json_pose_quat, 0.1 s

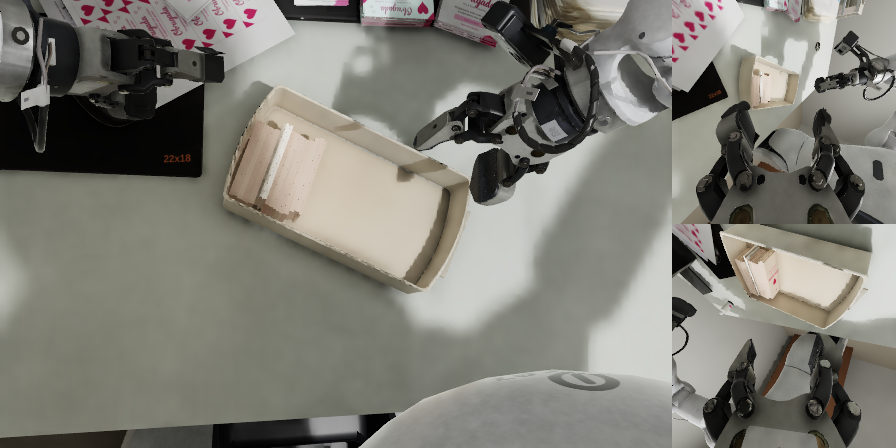R 332 -53 178, -18 56 -81, -37 -80 -47, 78. L 395 197 220, 11 -81 -58, -8 -58 81, 79. Camera 146 206 876, 18 -20 -96, -5 -98 20
{"right": {"position": [0.332, -0.053, 0.178], "rotation": [0.275, -0.938, 0.156, 0.141], "gripper": 0.078}, "left": {"position": [0.395, 0.197, 0.220], "rotation": [0.456, 0.887, -0.011, 0.066], "gripper": 0.079}}

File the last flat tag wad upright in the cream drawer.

{"done": true}
